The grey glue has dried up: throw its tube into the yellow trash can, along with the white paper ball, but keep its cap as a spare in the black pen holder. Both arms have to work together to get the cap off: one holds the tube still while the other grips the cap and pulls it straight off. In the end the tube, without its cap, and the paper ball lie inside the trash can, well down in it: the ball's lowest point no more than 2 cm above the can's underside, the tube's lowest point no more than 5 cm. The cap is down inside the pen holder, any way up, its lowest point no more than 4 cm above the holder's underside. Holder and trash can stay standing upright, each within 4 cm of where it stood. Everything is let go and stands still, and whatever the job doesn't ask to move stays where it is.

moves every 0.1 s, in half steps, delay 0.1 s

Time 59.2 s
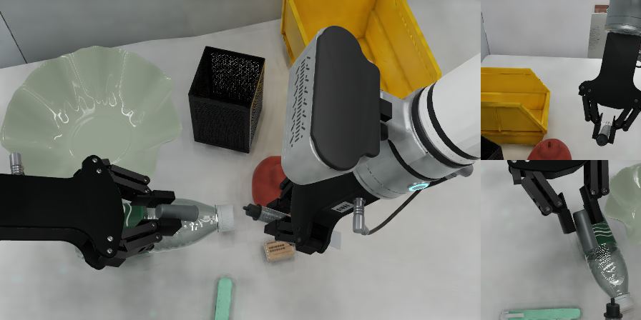C563 R508630305453588507517502598013e595555278 L485620303579557520528495404015e429577235

R531494558501522494490 L511506542497480508490
R530494555499522494490 L512506540496480510490
R533492560499526494490 L513508547494476511490
R530492555499524494490e491496505 L513504543497480508490
R530492553499522494490e487498506 L513504543497480508490
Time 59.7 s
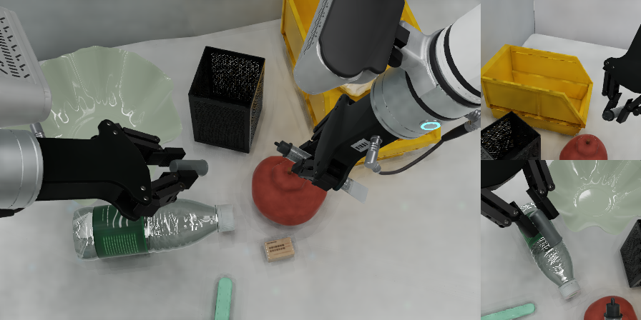C563 R516629321461591516539500592013e594552280 L488621314569564533548494412015e433578236

R532494556499524494490 L513506547494476511490
R528494551499522494490 L513504543496480510490
R528494553499522494490 L513504543496480510490
R531492560499524494490 L513506547494476509490
R526492553499522494490 L513502543498482510490
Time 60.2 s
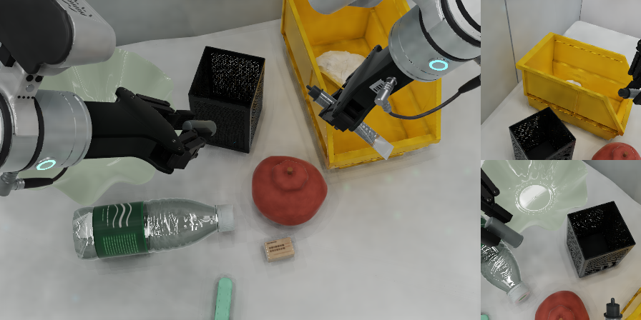C563 R525628335471593522558499582013e589550282 L490622326555571543567493426015e438577240

R524494550499522494490 L513502543496480510490e514482527
R527496557499524494490 L513506549494476509490e517476533
R526496551499522494490 L509500546498480510490
R519514546501518496490 L509504544496480510490
R519534546502518498490 L515510547494478511490
